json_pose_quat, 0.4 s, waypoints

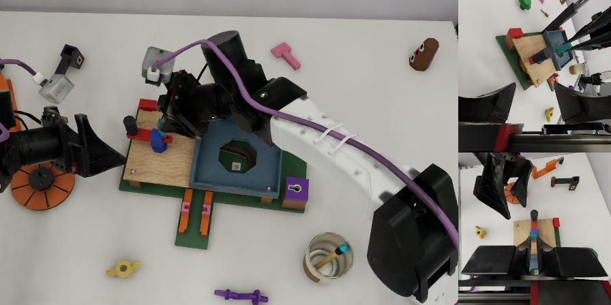R 393 99 157, 17 84 -52, 98 -20 -1, 12. L 361 206 103, 46 -78 -44, -48 -63 61, 91. Camera -12 22 863, 44 -4 -90, -1 -100 4
{"right": {"position": [0.393, 0.099, 0.157], "rotation": [0.312, -0.678, -0.550, -0.375], "gripper": 0.012}, "left": {"position": [0.361, 0.206, 0.103], "rotation": [0.414, 0.839, -0.122, 0.332], "gripper": 0.091}}

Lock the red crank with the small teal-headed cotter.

{"right": {"position": [0.393, 0.098, 0.145], "rotation": [0.314, -0.673, -0.551, -0.381], "gripper": 0.000}, "left": {"position": [0.361, 0.205, 0.103], "rotation": [0.415, 0.839, -0.121, 0.330]}}
